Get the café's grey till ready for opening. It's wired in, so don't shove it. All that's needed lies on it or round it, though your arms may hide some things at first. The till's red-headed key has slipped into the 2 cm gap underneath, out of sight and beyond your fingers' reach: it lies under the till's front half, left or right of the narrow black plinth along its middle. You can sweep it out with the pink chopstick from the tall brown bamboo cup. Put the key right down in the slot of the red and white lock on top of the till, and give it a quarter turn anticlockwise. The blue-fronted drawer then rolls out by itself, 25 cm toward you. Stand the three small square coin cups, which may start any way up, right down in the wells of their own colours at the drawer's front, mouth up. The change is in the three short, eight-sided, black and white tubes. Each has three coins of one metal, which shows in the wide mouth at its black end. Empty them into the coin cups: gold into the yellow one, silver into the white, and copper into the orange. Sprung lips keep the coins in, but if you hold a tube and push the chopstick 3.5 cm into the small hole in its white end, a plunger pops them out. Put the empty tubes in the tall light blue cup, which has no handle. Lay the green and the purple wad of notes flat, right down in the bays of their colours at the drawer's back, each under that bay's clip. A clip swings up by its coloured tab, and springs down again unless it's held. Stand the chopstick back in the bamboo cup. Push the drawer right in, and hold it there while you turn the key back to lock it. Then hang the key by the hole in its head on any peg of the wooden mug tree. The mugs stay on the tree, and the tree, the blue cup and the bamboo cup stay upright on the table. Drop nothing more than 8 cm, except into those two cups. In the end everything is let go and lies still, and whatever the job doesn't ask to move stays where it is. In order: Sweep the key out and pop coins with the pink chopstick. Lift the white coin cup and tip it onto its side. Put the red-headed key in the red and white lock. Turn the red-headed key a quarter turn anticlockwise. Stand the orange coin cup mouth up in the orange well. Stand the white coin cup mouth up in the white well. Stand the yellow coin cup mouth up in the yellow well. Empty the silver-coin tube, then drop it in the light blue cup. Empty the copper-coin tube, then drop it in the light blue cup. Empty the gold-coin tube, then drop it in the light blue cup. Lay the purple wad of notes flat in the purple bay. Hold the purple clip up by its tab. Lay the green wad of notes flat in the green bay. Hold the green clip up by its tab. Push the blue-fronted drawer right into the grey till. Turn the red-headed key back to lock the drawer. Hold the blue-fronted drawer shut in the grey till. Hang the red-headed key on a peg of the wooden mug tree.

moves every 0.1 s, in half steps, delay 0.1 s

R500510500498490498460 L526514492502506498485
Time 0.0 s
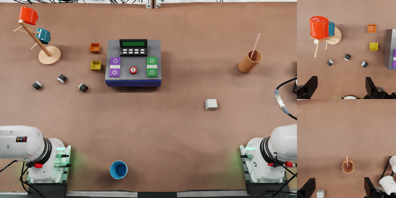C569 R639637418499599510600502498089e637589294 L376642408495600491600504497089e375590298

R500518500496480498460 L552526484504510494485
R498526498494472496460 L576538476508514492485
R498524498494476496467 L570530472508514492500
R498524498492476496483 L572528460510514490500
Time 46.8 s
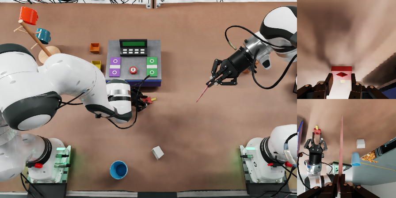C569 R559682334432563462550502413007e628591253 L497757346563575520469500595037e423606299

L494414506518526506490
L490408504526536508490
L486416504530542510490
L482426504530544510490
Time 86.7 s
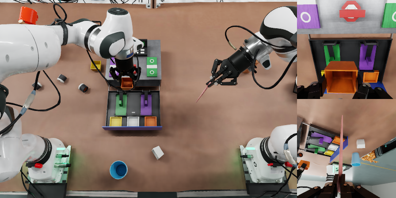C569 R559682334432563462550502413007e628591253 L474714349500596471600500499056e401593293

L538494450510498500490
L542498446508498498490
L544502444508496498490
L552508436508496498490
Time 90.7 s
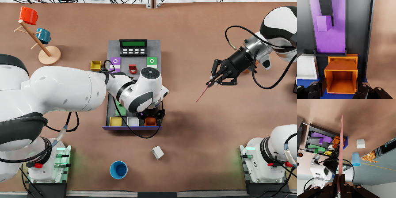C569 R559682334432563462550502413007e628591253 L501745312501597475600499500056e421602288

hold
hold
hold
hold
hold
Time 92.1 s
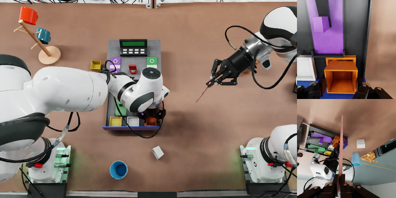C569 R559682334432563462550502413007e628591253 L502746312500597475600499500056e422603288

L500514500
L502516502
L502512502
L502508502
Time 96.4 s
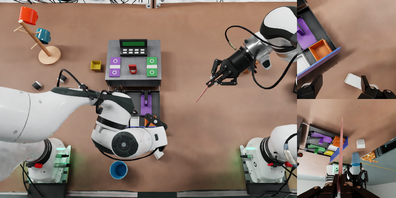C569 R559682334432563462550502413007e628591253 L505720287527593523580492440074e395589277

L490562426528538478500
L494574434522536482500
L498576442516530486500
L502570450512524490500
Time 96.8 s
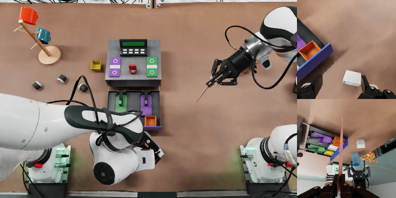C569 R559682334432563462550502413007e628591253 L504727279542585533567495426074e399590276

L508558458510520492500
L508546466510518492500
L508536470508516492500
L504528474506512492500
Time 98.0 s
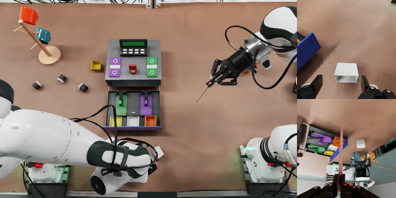C569 R559682334432563462550502413007e628591253 L505742274552578536556501417074e412596272

L498502482500506496500e502500504
L496502484498506498500
L496504488498506498500
L494504492
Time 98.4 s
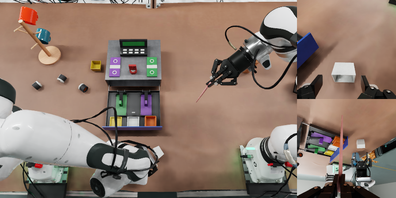C569 R559682334432563462550502413007e628591253 L505742272553577535555501416074e413596273

L494504492
L492504494
L494502498
L494502500
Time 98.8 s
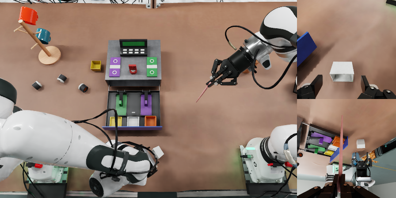C569 R559682334432563462550502413007e628591253 L505742271554577534553500415074e413596273

L494500500
L496500500
hold
hold
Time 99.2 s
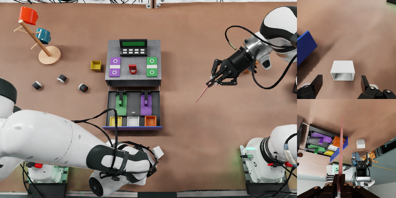C569 R559682334432563462550502413007e628591253 L504743272554577534553500415074e413596273

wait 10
L504512504
L510526506
L514542508500498500500
L516556510
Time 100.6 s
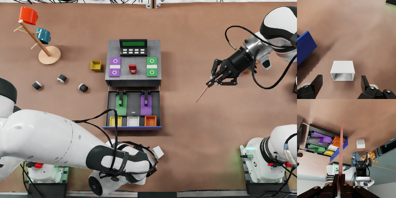C569 R559682334432563462550502413007e628591253 L504743272555577533553500415074e414596273

L520552508
L524552508
L526546508
L526542508
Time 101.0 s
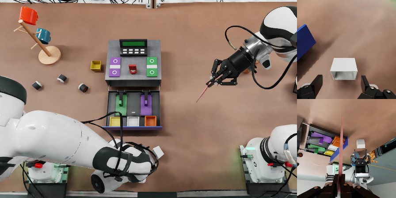C569 R559682334432563462550502413007e628591253 L505749273554577533553499415074e418599273

L524538506502496500500
L522534506
L522534506
L522532506e536526512
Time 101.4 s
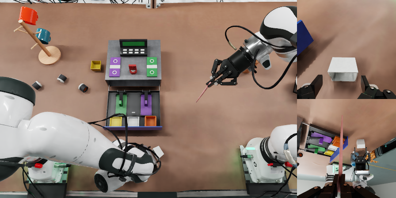C569 R559682334432563462550502413007e628591253 L506752273553578533554499416074e421601273

L520534508e536526514
L518530506
L516524504
L516520502
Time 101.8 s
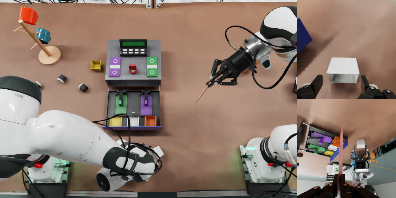C569 R559682334432563462550502413007e628591253 L507754274553578534554499416074e424603275

L516516498
L514514498
L512514498
L510514498
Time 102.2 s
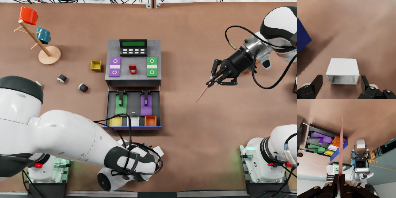C569 R559682334432563462550502413007e628591253 L508755274553577534555499416074e425603275

L508512500
L504508500
hold
hold
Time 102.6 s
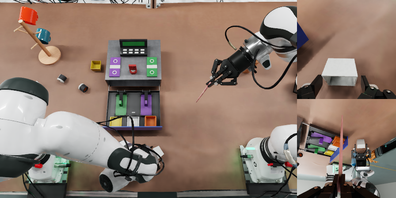C569 R559682334432563462550502413007e628591253 L509757274553577535555500416074e426605275

L498494502
L498494502
L498494502
L498494502
L498494502
L498494502
L498494502
L498494500
L498494500
L498494500
L498494500
L498494500
L498496500
L496498500
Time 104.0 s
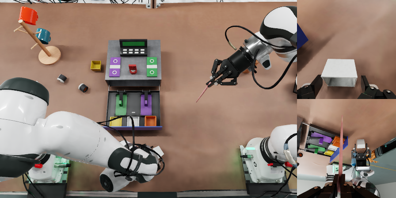C569 R559682334432563462550502413007e628591253 L509757274553577535555500416074e427605275

L496500500
L494500500
L496500500500502500460
L498500500500502500460
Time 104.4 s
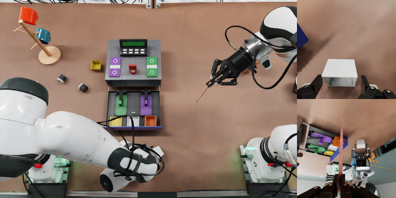C569 R559682334432563462550502413007e628591253 L509757274553577535555500416074e426605275

L498500500500500500460
L500500500500500500460
L500500500500500500460
L500500500500500500460
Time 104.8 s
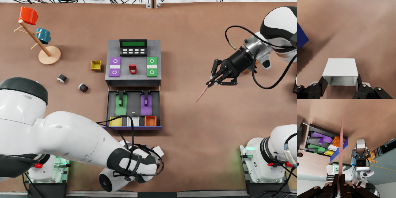C569 R559682334432563462550502413007e628591253 L509757274554577534554500416055e426605275

L500500500500500500460
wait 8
L502462500
L502424500498498500490
L518394510488492508490
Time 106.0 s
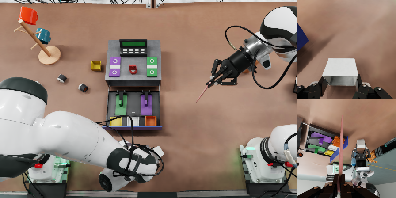C569 R559682334432563462550502413007e628591253 L509755274554577534554499416055e425604275

L530378522478486516490
L540382538468482520490
L542402546466480520490
L530438538472486514490
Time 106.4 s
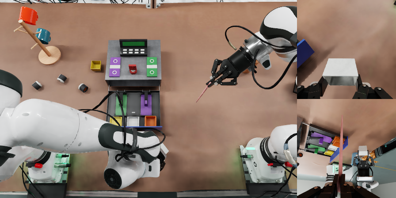C569 R559682334432563462550502413007e628591253 L514738276546584530561495421055e415597277

L520460530472486514490
L510482512478490512490
L512476510474490514490
L512478508478492510490
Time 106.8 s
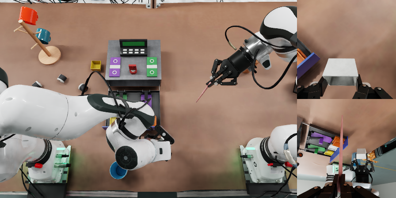C569 R559682334432563462550502413007e628591253 L517730282538590522568489428055e410595281

L510466522474488514490
L506458536468482518490
L498456544464480522490
L498452548460480522490
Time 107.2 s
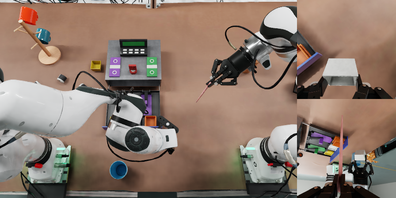C569 R559682334432563462550502413007e628591253 L517726286529595511575485436055e407594282

L492460546458478520490
L490466542456478520490
L482476538456478520490
L478480534454478520490
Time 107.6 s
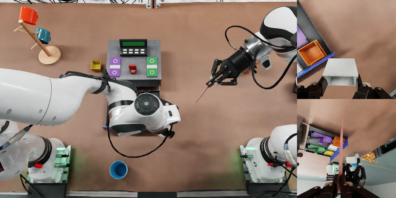C569 R559682334432563462550502413007e628591253 L513721295517598496585483450055e403592285

L472488530452478518490
L470492528452478516490
L464500528450478516490
L460508528450478516490
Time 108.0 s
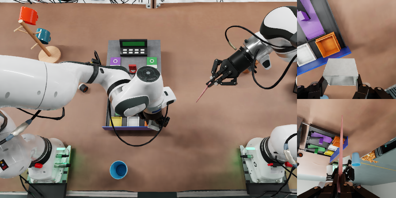C569 R559682334432563462550502413007e628591253 L504719302507597478593485466055e402592288

L456516526450478516490
L456526524450476514490
L456534518450476514490
L456540514450476512490
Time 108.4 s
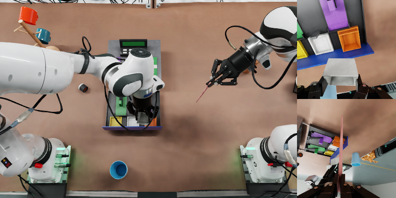C569 R559682334432563462550502413007e628591253 L491721308500591459598491481055e401593293

L478534506460484506490
L482534502462484504490
L486532498464486504490
L486530496466486504490
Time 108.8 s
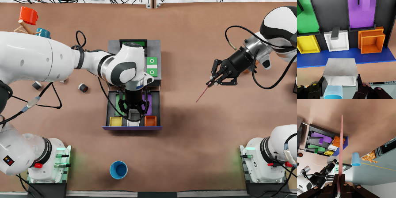C569 R559682334432563462550502413007e628591253 L481725310497583444600498492055e402595299

L494528498470488500490
L508530498476490496490
L518532498482492494490
L524530496486494492490
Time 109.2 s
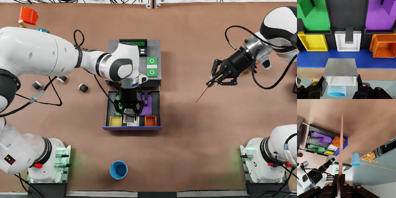C569 R559682334432563462550502413007e628591253 L475729310496577437600502497055e403597303

L528528496488496492490
L528528498488496492490
L530530500490496490490
L530532502490496490490
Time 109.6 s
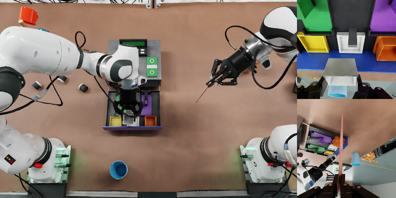C569 R559682334432563462550502413007e628591253 L474732309496576435600504498055e405598305

L532532504490496490490
L532526504490496490490
L534520504492494490490
L536516506492494490490
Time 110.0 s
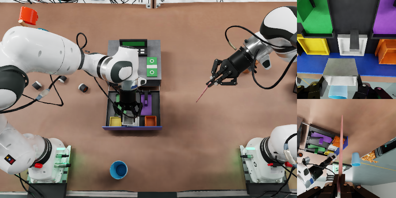C569 R559682334432563462550502413007e628591253 L473734309495575434600504497055e406599307

L536514506492496488490e510518528
L536512504492496490490
L536512504492496490490
L532512502494496492490
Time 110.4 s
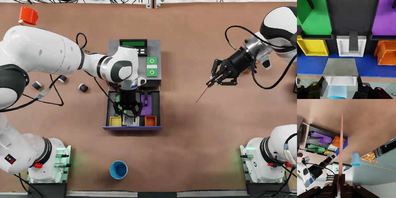C569 R559682334432563462550502413007e628591253 L474735310497575434600503498055e406600308

L524510500494498494490
L514506498
L506500498
hold
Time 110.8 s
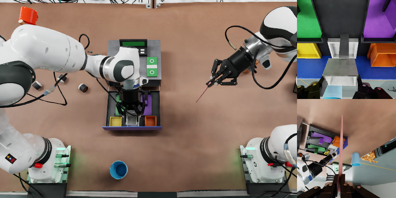C569 R559682334432563462550502413007e628591253 L478737310500573431600499500055e407602311

L498494500
L496494498
L494494498
L494494498
L494496498
L494496498
L494496498
L494496498
L494496498
L494496498
L494496498
L494496498
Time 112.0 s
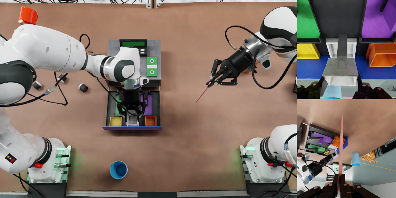C569 R559682334432563462550502413007e628591253 L478737310500573431600499500055e407602311

L496496498
hold
hold
hold
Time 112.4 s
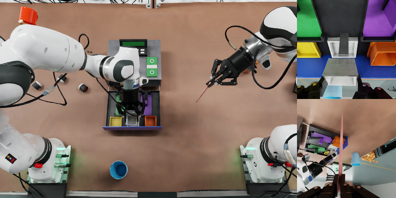C569 R559682334432563462550502413007e628591253 L478736310500573431600499499055e407602310

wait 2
L500514502
L502524502
L502532502
L504532502
L506538506
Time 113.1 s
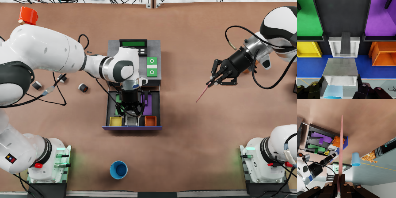C569 R559682334432563462550502413007e628591253 L477736309500573431600500499055e407602310

L508542506
L510544506
L510546506
L510546506
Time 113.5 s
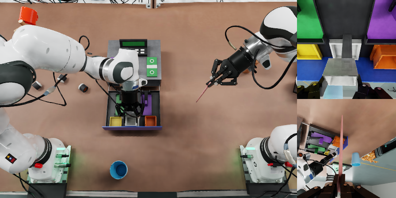C569 R559682334432563462550502413007e628591253 L476739309500573431600500500055e408602311

L510542508
L512536508
L512530508
L512526508
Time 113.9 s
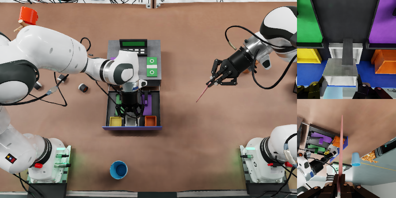C569 R559682334432563462550502413007e628591253 L476741309500572431600501500055e408603312

L512524508
L512524508
L512522508
L510516506
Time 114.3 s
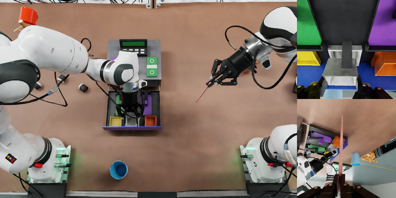C569 R559682334432563462550502413007e628591253 L477743309500573431600500500055e409604313

L508510504
L504504504
hold
L498496500
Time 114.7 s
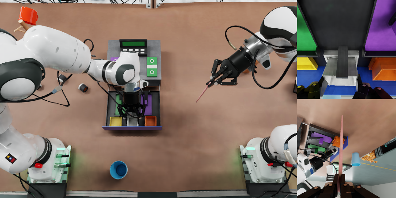C569 R559682334432563462550502413007e628591253 L478745310501572431600499500055e410606315

L496496498
L496496498
L496496498
L496496500
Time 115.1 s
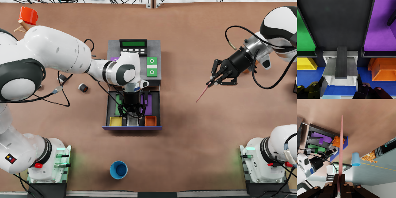C569 R559682334432563462550502413007e628591253 L478745310501572431600499500055e411606315

L496496500
L496496502
L496496500
L496496500
L496494500
L496494500
L496496500
L494496498
L494498498
